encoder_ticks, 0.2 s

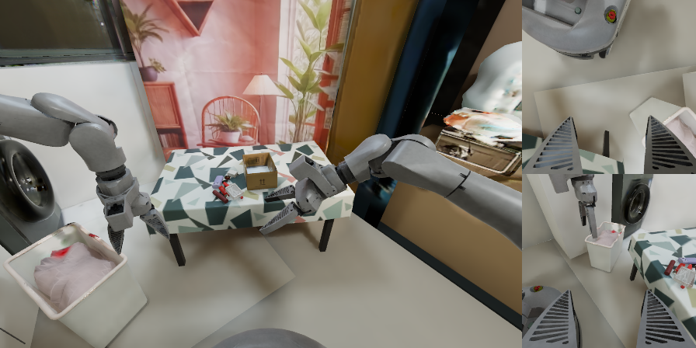R joints -10 -57 -42 -113 36 -41 54, 495 -9 211, 11 76 -64, 99 -14 0, 118. L joints -77 59 149 -94 8 -41 -53, 456 350 148, 0 0 -100, -37 93 0, 119. Base. Head 0 33. Camera 42 25 658, 83 -3 -56, -4 -100 0
1935,1404,1575,761,2456,1586,2662,118,1175,2719,3749,979,2139,1579,1440,119,0,0,2048,2048,2422

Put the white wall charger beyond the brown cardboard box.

1935,1404,1576,761,2455,1586,2661,118,1175,2719,3749,979,2139,1579,1440,119,10,4,2040,2048,2422
